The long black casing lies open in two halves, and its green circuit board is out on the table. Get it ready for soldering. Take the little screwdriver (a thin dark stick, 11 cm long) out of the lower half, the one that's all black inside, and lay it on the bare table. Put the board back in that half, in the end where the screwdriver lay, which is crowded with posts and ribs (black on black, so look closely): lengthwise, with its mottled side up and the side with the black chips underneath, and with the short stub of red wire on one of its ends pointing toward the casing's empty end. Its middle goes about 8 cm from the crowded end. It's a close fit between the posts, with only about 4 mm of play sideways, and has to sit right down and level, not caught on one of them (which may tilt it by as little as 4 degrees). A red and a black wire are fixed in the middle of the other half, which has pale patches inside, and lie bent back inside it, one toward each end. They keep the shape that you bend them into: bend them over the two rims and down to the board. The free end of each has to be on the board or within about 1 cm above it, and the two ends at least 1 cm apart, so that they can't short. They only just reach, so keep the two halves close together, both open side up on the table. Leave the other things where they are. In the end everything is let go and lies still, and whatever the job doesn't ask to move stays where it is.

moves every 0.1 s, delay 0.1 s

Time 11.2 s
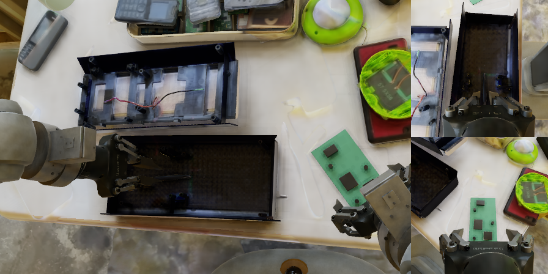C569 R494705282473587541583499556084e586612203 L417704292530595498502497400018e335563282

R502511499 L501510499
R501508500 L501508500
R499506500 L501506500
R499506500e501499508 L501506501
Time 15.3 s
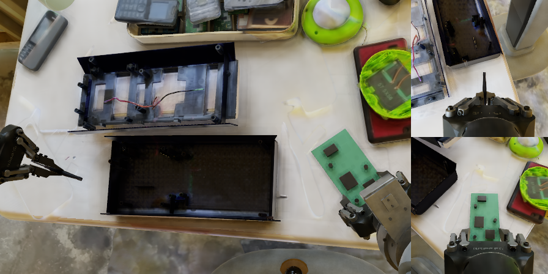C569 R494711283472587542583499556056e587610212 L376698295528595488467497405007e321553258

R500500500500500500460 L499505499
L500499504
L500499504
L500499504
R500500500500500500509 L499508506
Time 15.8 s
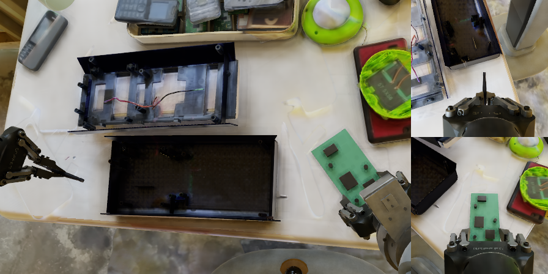C569 R494711283472587542583499556056e587610212 L375699294528595487468496405007e321554259

L498515508
L497513505
L498510505501501500493
L499510505
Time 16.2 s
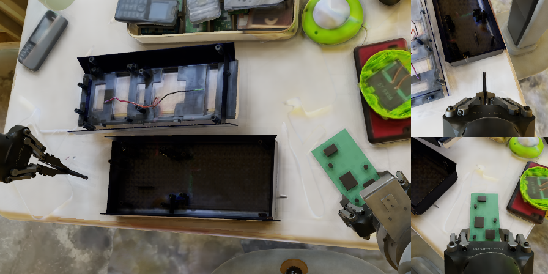C569 R494711283472587542583499556057e587610212 L375704296528595488467498406007e322557262

L498509503
Re502496507 L499505503
Re502495507 L500505503
L500506502
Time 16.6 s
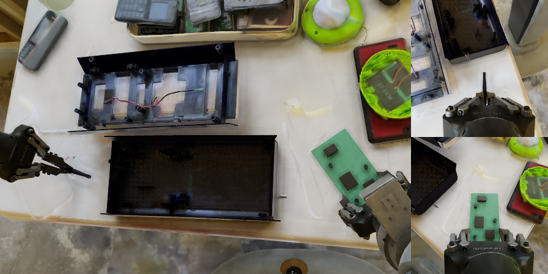C569 R494711283472587542583499556057e588609213 L375707297528595488467498406007e322559264

L499505501
L500504501
L500505502
L500505501
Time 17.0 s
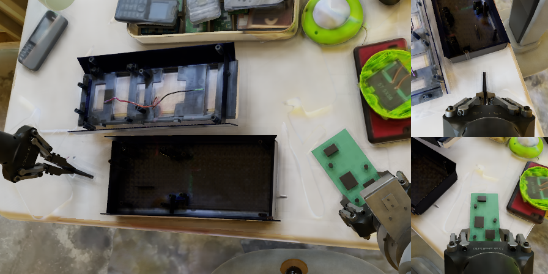C569 R494711283473587542583499556057e588609213 L375709297528595488467498406007e322560265

L500503501
hold
L500500502500501500514
L500500502500501500513
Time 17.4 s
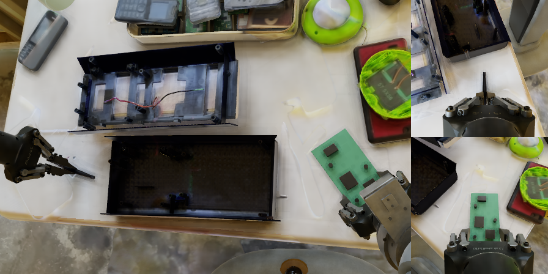C569 R494711283473587542583499556057e588609213 L375710297528595488467498406008e323561266

L500500501500500500511e498502497
Le497502497
hold
hold
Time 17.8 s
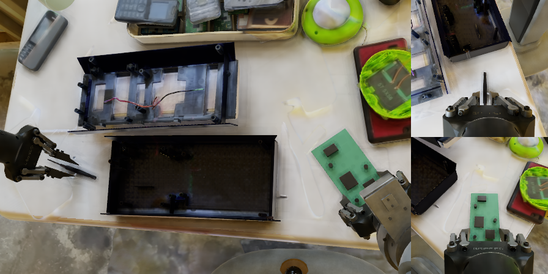C569 R494711283473587542583499556057e588609213 L375710297528595488467498406019e322561265

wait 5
R500500500500500500490 L499493500
L499487500
R500491501 L504478502502501498540
R500482502 L508471501503502496540
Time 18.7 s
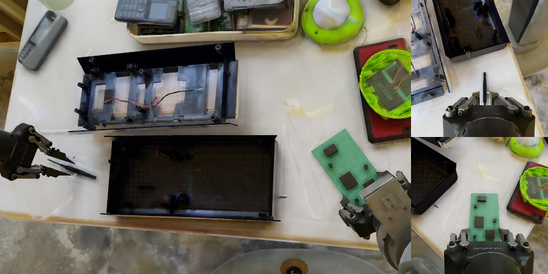C569 R494711282473587541583499556056e588608214 L374706298528595488466498406025e321559262

R497465511 L515470501506503493540
R494454518501500502490 L519472502508504490534
R488451522498501508490 L521474501508504489523e485504465
R484455520494502512490 L520474503508504489512e488504468
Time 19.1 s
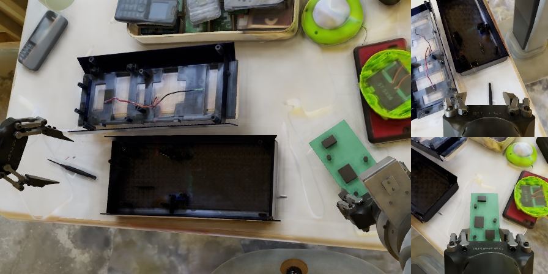C569 R493699284471588538583504555056e589604214 L379695299537593495462510408076e317556251

R484465519493503514490 L521474502508504489500
R484473517492503515490 L520474504508504489500
R487479514491503514490 L521475503508505489500
R487480514492504514490e501497508 L521476503508505489500
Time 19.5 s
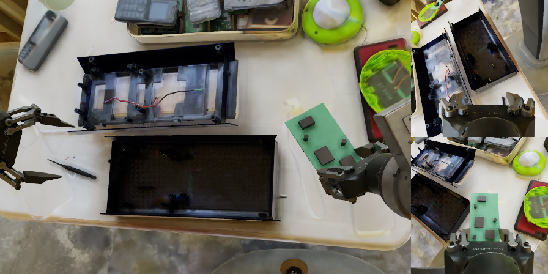C569 R486687289454585526582529550056e590600216 L387684300551586503460527413083e314556241

R485482512491504515490e500499509 L522477503508504489500
R486483512491503515490 L522478503508504490500
R486483512491503515490 L524480503508504490500
R485482512490504515490 L526481503508504489500
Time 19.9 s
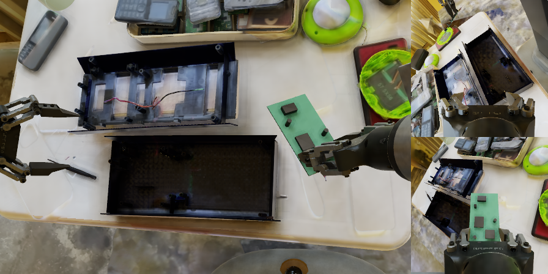C569 R480680292437576516575554539056e590601219 L396675302564577509459543420083e313556237

R485483511490504515490 L526482503508504489500
R485483511490503515490 L527483504508504489500
R485484510490503515490 L528484504508505489500e491530490
R486484511491503514490 L529485505509505489500e491535490
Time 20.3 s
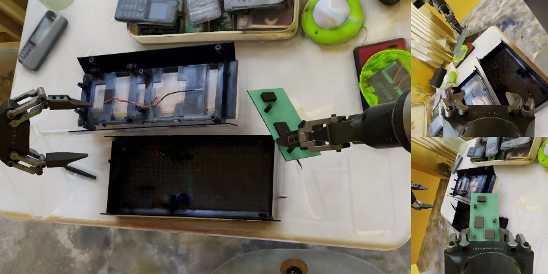C569 R473672296420560507560577523056e590600226 L408667303577563513463560429083e310565233

R485484509490503514490 L529486507509504489500
R485484509490503515490 L528486507508504489500
R485484509490503515490 L528486507508504489500
R485485509489503514490 L528487508508504489500
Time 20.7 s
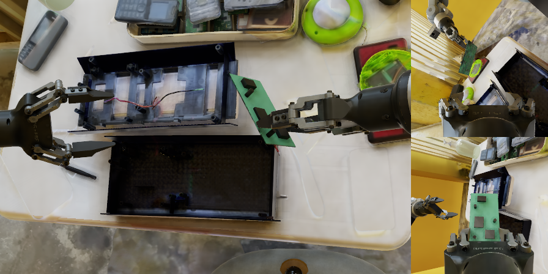C569 R468665299409541503541591507056e589599234 L419662305586549515469574440083e308583229

R485485509490503514490 L529487508509504489500
R485485509490503514490 L528487508509503489500
R485485508489503515490 L528486507508504489500
R486486507491502514490 L525487507507504490500
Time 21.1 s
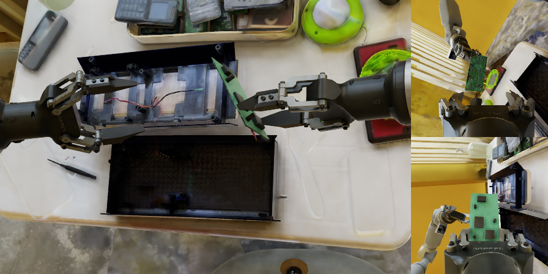C569 R462659302402520502520597489056e587600242 L431657307594533514478584451083e310605226

R491492504495501508490 L516493505505502494500
R492492504495501506490 L512495504504501495500
R491489505495502508490 L514493503504502494500
R491491504496501507490 L514493503504502495500
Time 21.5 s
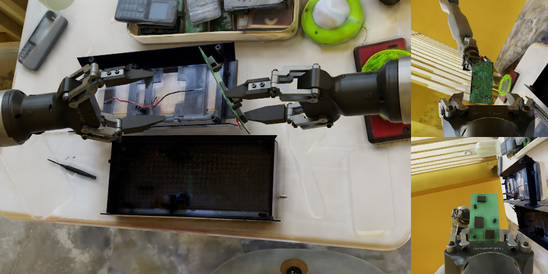C569 R459655304400508503507598480056e585600248 L438654309596523513484589458083e314616227

R493494503496501506490 L510495503503502496500
R495495502497501504490 L507496502502501497500e498492513
R495494502498501503490 L504499501501501499500
R495493502498501504490 L505498501501501498500
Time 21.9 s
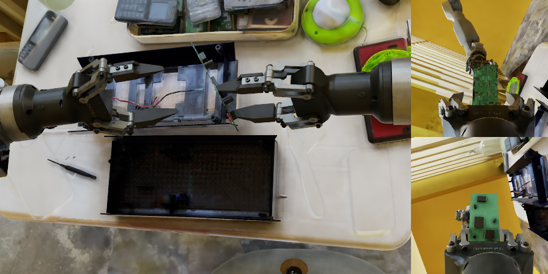C569 R457654305400502504501597475056e583601251 L441652309597519512487591461083e314617230

R494494502497501505490e495495513 L505497501502501498500
R495496501497501504490e495494514 L504498501502501498500
R495495502498500503490 L505497501
R495494503498500504490 L504499500501501499500
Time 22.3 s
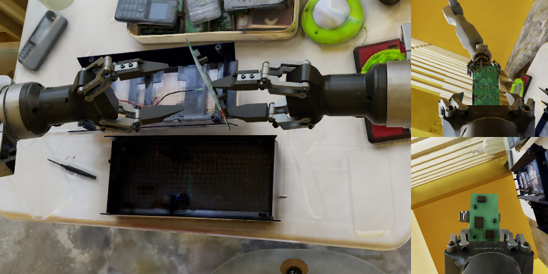C569 R455652305400496506494595470056e582600254 L443652310598516511489592463083e315617233

R497495502 L502499500
R498498500e499496504
R499498501e500495503
R499497501
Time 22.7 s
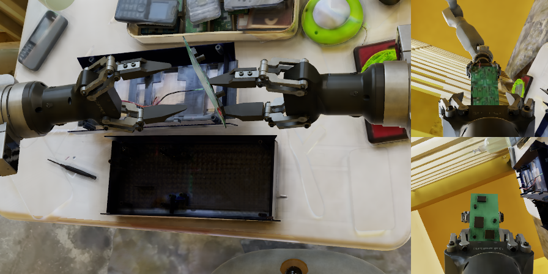C569 R455652305400494506492595468056e581600256 L444651310598515511490593464083e315617233

R499497501
R499497501
R499498501
hold
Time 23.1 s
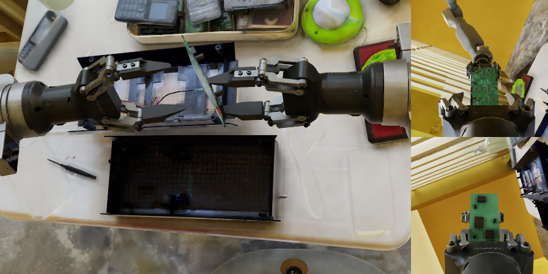C569 R455651306400494506492595469056e581600256 L444651310598515511490593464083e315617234

hold
hold
L507501503
L512501505500499500500
L513501505
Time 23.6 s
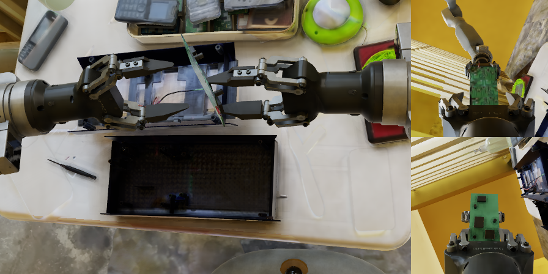C569 R454651306400494506492595469056e581600256 L446652311598515512490593464083e316619234

L509501502
L508500502e501499507
L507501503e500497508
L505502503
